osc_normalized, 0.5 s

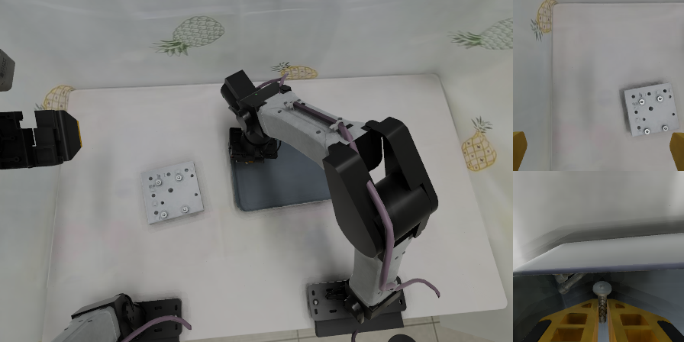R 329 -29 20, 0 14 -99, -7 -99 -14, 4. L 271 274 315, 45 0 -89, 0 -100 0, 94. Camera 77 2 702, 30 -7 -95, -9 -99 4

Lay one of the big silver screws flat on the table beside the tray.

[-0.535, -0.076, 0.295, -0.081, -0.005, 0.049, 1.00, 0.000, 0.000, 0.000, 0.000, 0.000, 0.000, -1.00]
